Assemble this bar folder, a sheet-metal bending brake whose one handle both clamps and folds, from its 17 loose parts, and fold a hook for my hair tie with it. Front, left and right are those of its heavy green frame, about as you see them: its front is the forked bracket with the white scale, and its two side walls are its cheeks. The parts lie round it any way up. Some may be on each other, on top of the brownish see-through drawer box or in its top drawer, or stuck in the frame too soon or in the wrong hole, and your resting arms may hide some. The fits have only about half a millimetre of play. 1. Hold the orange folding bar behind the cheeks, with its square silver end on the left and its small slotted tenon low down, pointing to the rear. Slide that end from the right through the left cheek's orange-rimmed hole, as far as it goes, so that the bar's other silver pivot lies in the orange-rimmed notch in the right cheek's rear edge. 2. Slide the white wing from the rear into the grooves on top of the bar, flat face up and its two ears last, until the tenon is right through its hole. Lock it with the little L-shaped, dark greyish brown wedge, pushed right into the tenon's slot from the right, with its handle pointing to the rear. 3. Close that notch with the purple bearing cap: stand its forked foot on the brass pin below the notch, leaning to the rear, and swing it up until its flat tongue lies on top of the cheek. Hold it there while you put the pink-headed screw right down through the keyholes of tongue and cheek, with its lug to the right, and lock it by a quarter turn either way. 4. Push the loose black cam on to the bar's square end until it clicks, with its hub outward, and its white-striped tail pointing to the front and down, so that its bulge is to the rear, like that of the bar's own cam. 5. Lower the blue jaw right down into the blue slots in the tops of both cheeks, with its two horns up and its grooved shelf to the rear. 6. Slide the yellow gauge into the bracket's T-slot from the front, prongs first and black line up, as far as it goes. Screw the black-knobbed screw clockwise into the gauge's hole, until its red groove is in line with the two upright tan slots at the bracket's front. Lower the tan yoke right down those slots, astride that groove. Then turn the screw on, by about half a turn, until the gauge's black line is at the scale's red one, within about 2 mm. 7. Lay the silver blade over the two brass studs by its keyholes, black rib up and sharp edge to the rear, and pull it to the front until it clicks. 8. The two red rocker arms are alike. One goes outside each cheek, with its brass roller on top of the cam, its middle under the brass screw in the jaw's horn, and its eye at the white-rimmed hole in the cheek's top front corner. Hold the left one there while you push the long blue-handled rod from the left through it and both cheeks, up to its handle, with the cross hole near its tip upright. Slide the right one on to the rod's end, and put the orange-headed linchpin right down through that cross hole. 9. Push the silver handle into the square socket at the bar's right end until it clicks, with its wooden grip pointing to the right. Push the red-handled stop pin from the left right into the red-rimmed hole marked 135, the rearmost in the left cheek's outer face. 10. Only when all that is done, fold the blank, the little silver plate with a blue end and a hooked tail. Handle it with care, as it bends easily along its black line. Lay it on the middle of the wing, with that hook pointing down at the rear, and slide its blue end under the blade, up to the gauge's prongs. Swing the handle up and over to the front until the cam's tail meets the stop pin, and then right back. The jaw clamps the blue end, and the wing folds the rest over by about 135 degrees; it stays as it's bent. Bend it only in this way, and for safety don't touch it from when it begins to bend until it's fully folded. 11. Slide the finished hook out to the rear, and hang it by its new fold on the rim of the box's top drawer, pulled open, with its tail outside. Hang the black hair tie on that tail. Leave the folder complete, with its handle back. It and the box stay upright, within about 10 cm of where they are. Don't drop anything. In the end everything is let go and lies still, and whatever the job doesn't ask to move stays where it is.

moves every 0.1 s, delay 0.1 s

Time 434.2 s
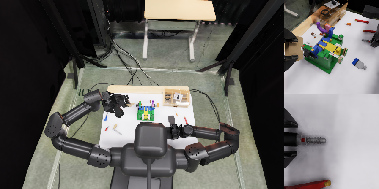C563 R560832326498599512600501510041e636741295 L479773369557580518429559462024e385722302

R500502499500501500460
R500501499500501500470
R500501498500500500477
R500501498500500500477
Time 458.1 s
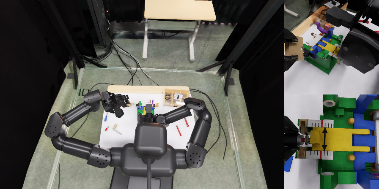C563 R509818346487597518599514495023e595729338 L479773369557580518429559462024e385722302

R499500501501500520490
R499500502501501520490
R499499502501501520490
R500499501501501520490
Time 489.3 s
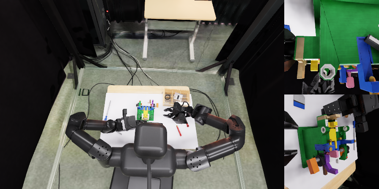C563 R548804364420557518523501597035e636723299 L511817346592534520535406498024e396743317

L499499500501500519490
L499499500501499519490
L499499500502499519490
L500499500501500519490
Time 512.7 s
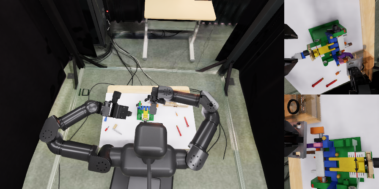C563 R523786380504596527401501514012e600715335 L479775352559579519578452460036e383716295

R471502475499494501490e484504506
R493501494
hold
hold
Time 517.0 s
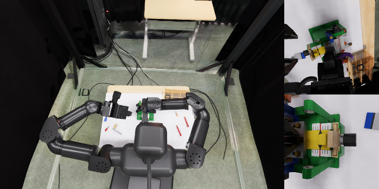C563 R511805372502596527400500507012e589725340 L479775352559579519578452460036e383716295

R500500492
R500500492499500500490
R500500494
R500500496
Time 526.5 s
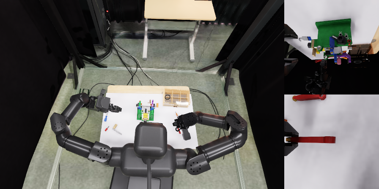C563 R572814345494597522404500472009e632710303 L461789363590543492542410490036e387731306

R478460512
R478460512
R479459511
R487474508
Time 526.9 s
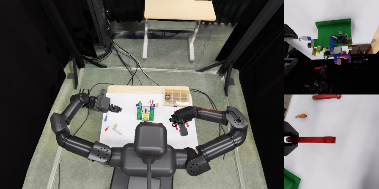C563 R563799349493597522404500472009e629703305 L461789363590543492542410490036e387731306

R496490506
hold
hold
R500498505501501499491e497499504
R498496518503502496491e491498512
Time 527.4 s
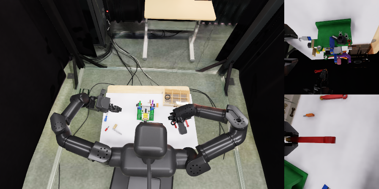C563 R562797350494597523404501471009e627701307 L461789363590543492542410490036e387731306

R492493536506502493491e482498524
R481491549509503492491e472500535
R466488556511504493491e463505542
R448487556511504495491e455513547
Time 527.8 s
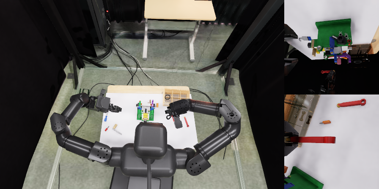C563 R558793366505594533404513477009e619701317 L461789363590543492542410490036e387731306

R429487549509505499491e448522548
R413489536506506503491e442531545
R405491521502507506491e439538539
R404493505497509509491e439542531
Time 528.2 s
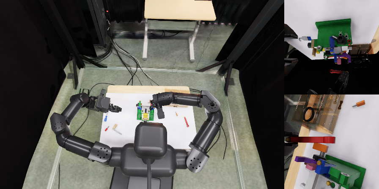C563 R526787386511589544402518489009e596711335 L461789363590543492542410490036e387731306

R410494492493510511491e442543521
R421496483490510511491e449541513
R436498479488509510491e457536507
R453499481489507508491e468527502
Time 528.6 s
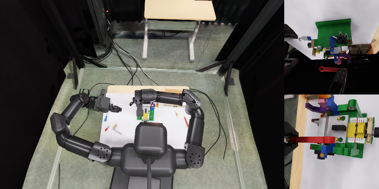C563 R498785383506594534400506501009e577724343 L461789363590543492542410490036e387731306

R473499487493505505491e481517500
R489499494497502502491e493508500
R497500498
hold
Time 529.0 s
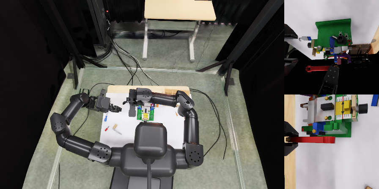C563 R489784378502596527400500506009e570731343 L461789363590543492542410490036e387731306

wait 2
R499519505e498511499
R500557513e494530496
R503571511e493536494
R505546502497501499491e497522496
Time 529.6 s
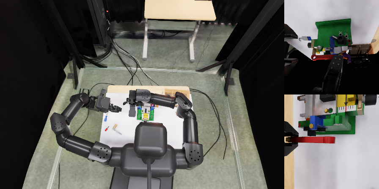C563 R488800383501596528400500506009e568736342 L461789363590543492542410490036e387731306

R501514498
hold
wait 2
R502500499
R504501499
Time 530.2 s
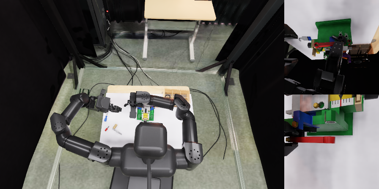C563 R489804382501597526400500506009e568741342 L461789363590543492542410490036e387731306

R507502500
R508503500
R506502500
R504501500
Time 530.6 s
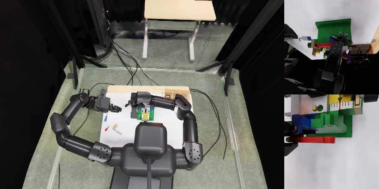C563 R491804382501597526400499506009e570741342 L461789363590543492542410490036e387731306

R503501500
R504501500
R504501500
R505501501
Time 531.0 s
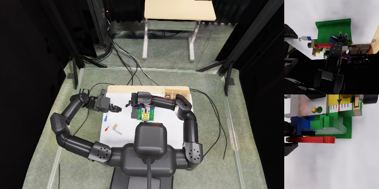C563 R491804382501597526400499506009e570741342 L461789363590543492542410490036e387731306

R505501501
R505500501
R505500500e505495501
R505500500e505494501
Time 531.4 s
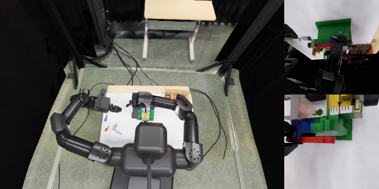C563 R492805382501597526400499506009e571741342 L461789363590543492542410490036e387731306

R507500501
R508500501
R506500501
R503500501
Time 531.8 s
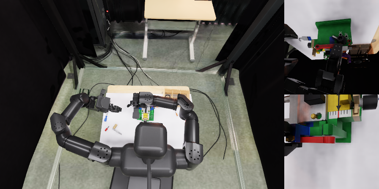C563 R494805382501597526400499506009e573740342 L461789363590543492542410490036e387731306

R502500501
R502500501
R502500501
R502500501
hold
hold
hold
hold
R501500501
R501500502
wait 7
L497503499501499501493
L493506497502498502493
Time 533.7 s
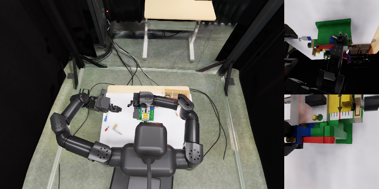C563 R495805382501597526400499506009e574739342 L461789363590543492542410490036e387731306

L490508495503498504495
L489509494504498504500
L490509494504498503500
L493506495502498502500
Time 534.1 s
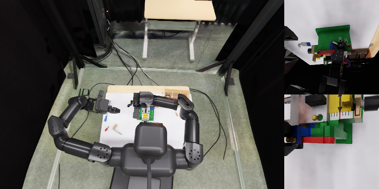C563 R495805382501597526400499506009e574739342 L457793361588547498547413486030e384731300

L494506495502498502500
L491507495503498503500
L489510493504498504500
L489509493504498504500
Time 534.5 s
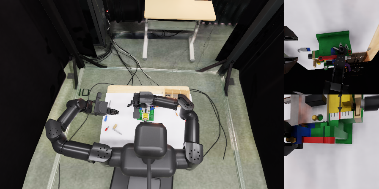C563 R495805382501597526400499506009e574739342 L453795359586551503551415484030e382731295

L489509492504497504500
L491508494504497504500
L491509493504498504500
L490509493504498504500
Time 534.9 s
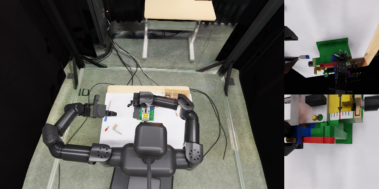C563 R495805382501597526400499506009e574739342 L450798357583555508555419481030e380730289

L490509493503497504500
L491509494504497504500
L491509494504498504500
L492508494503498503500
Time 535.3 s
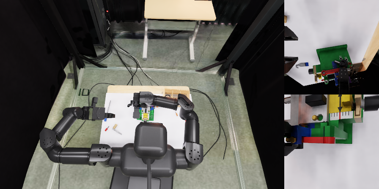C563 R495805382501597526400499506009e574739342 L445802355579559515561424478030e379729282

L491508494504498504500
L490509493504497505500
L493507494503497503500
L493507494504498503500
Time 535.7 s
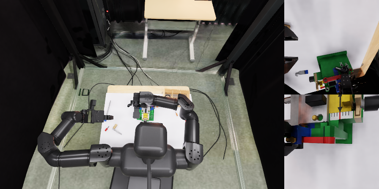C563 R495805382501597526400499506009e574739342 L442805353576562521565428476030e379729276

L490509494505497504500
L492507495503498503500
L493507495503498504500
L491508496505497505500
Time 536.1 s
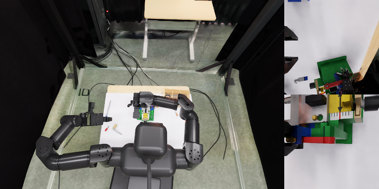C563 R495805382501597526400499506009e574739342 L439807352572564527570433474030e378728271

L494507495503497503500
L494507495503498503500
L491508495505497505500
L490510494505496506500
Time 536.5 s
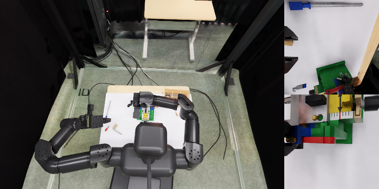C563 R495805382501597526400499506009e574739342 L436810351567566534574439473030e379727266

L492510494505496505500
L492509495506496505500
L491509494505496505500
L493509495505497505500
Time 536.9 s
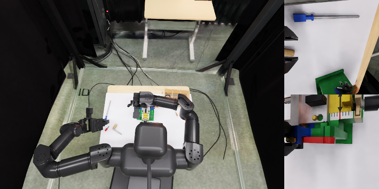C563 R495805382501597526400499506009e574739342 L432814349559568543580448472030e379726260

L493509496506497505500
L493509496506496505500
L493508496505496505500
L497505496502498503500
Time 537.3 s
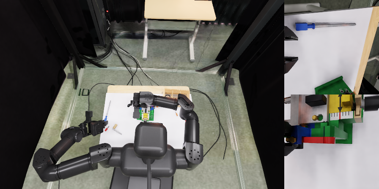C563 R495805382501597526400499506009e574739342 L429817348551568553586457472030e380726255

L497505497503498503500
L495505499505497505500
L496505497503497503500
L497504498503498503500
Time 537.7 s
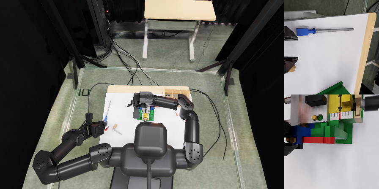C563 R495805382501597526400499506009e574739342 L427819348546567557589463472030e381726253

L495505499504497504500
L497505498503498503500
L497505498502498503500
L497504499503497504500
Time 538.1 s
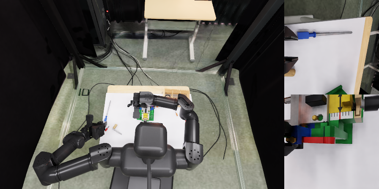C563 R495805382501597526400499506009e574739342 L426820348541567562591468473030e381726252

L498504499504497503500
L499503498
L498503498502499502500
L497503500503498503500
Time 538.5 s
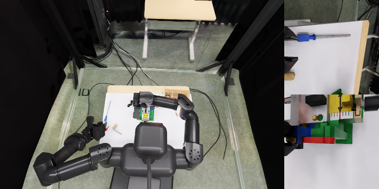C563 R495805382501597526400499506009e574739342 L425821348537565566593473475030e381726252

L497504499503498503500
L499503499502498502500
L499502500502498503500
L499502501503498503500
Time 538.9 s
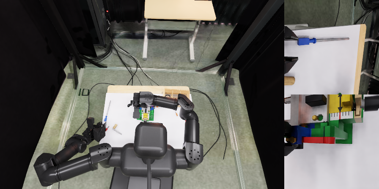C563 R495805382501597526400499506009e574739342 L424823348532564570595478477030e381727252

L499502501504498503500
L499502500503499502500
L499502500503498503500
L498502502504497504500
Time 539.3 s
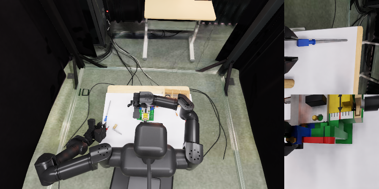C563 R495805382501597526400499506009e574739342 L424823348528562574596483478030e381728252

L500502500503498503500
L499502500504498504500
L498502501506497505500
L499503501506496505500
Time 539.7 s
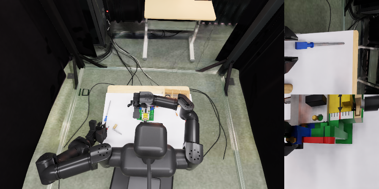C563 R495805382501597526400499506009e574739342 L423823349522558578598490480030e380729254

L499503500505496505500
L500502500505497504500
L499501499504498504500
L499501499502499503500
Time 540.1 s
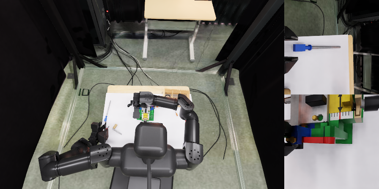C563 R495805382501597526400499506009e574739342 L423824349514553584599498485030e380731258

hold
hold
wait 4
L500499501498500500506
L500498501497500500506
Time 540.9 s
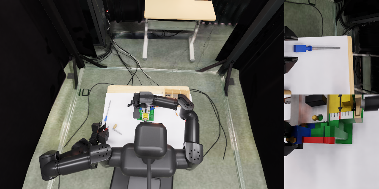C563 R495805382501597526400499506009e574739342 L423824349512553584599500485031e380731258

L500495502494500500500
L501495501492500501500
L501492504492500501500
L501493503492500501500
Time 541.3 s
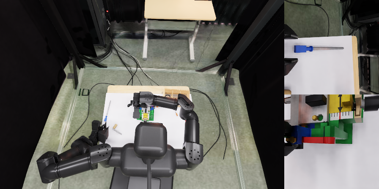C563 R495805382501597526400499506009e574739342 L423823349512561579599500486035e380730255

L501493503492500501500
L501493502492500501500
L501494503492500501500
L500494503492500501500
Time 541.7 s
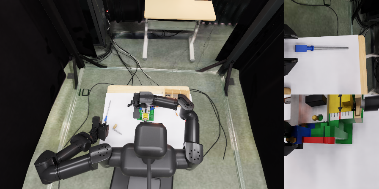C563 R495805382501597526400499506009e574739342 L423822350510570570599499486035e380728254

L501494504492500501500
L501495504492500502500
L502496504492501502500
L501497504492501501500
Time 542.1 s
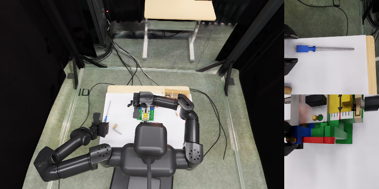C563 R495805382501597526400499506009e574739342 L423821350509580560599500486035e380728258

L500497504492500501500
L499498503492500501500
L500498502493501501500
L498499502494500501500
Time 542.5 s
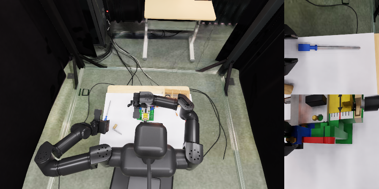C563 R495805382501597526400499506009e574739342 L423820351508586551599499486035e379728263

L499499502497500501500
hold
hold
hold
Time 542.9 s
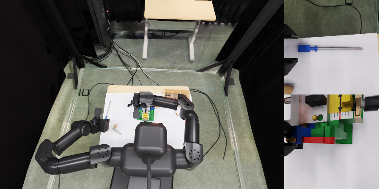C563 R495805382501597526400499506009e574739342 L423820351507588548599500486035e379729266

L501504502
L501509505
L500511505
L500511503
L501510503
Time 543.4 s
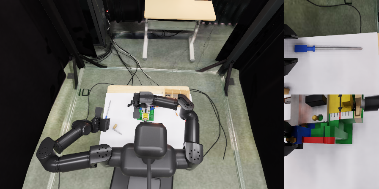C563 R495805382501597526400499506009e574739342 L423823354507588548599500486035e378729269

L500508501
L500507501
L500507501
L501508502
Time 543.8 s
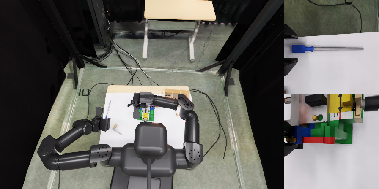C563 R495805382501597526400499506009e574739342 L424825355507588548599500486035e378730271

L500507501
L500506501
L500506501
L501506501
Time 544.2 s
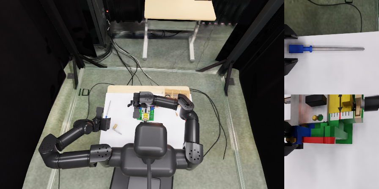C563 R495805382501597526400499506009e574739342 L424828356507588548599500486035e378730274

L500505500
L500505500
L500505500
L501504500
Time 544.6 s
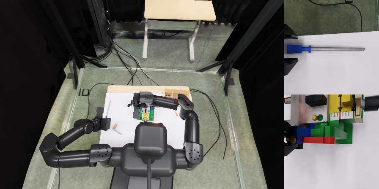C563 R495805382501597526400499506009e574739342 L424829357507588548599500486035e379731275

L500504500
L500504500
L500504500
L501504500
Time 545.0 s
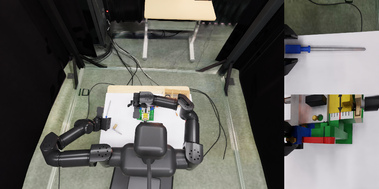C563 R495805382501597526400499506009e574739342 L424830357507588548599500486035e379731276

L501504500
L500503499
L500503499
L500504500
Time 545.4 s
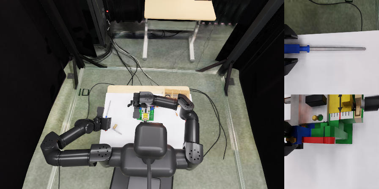C563 R495805382501597526400499506009e574739342 L424831358507588548599500486035e379731277

L500504500
L500503499
L500502499
L500502499500500500465
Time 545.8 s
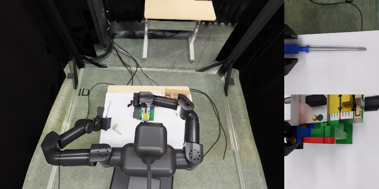C563 R495805382501597526400499506009e574739342 L424832358507588548599500486035e379732278

L500502499500500500465
L500502498499500500477
L500502498499500500484
L500502498499500500484
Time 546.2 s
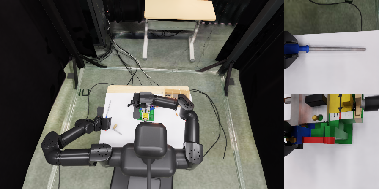C563 R495805382501597526400499506009e574739342 L424832358507588548599500486017e379732278

L500501498499500500484
L500501498
L500502498
L500502498
L500502498
L500501498
L500501498
L500502498
L500502498
L500502498
L500497498
L500493498
L500486499502501501490
